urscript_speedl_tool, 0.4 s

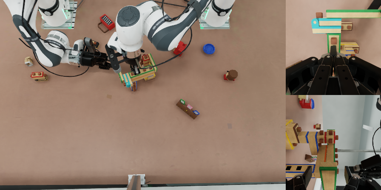R -127 874 464, 99 0 -16, 0 -100 -1, 66. L -32 808 398, 1 100 0, -35 0 94, 1. Camera 1050, 1 95 32, 100 -2 0

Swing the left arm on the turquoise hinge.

speedl(in_tool([-0.021, 0.004, -0.026, 0.00, 0.27, 0.00]), a=5) # right
rq_move(240) # right
speedl(in_tool([-0.001, 0.001, -0.001, 0.00, 0.00, -0.01]), a=5) # left
rq_move(254) # left
